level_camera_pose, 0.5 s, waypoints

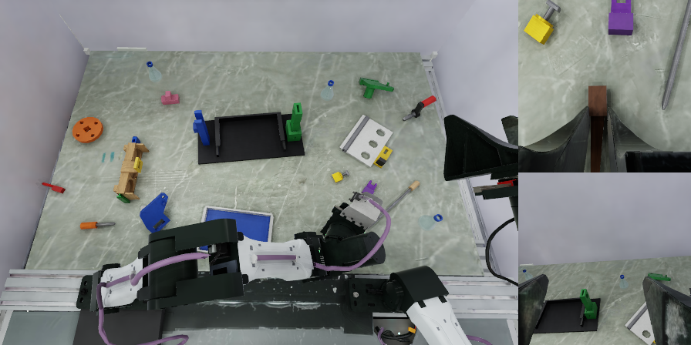R 274 291 188, -11 -21 97, 96 22 15, 90. L 216 702 179, 47 48 74, 84 1 -54, 16. Camera 720, 0 92 39, 100 0 0
R569573297489479597596522515090 L554675295547548574584501446016

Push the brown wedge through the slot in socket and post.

R566573298483475595597514520078 L551655301551553568578504438000
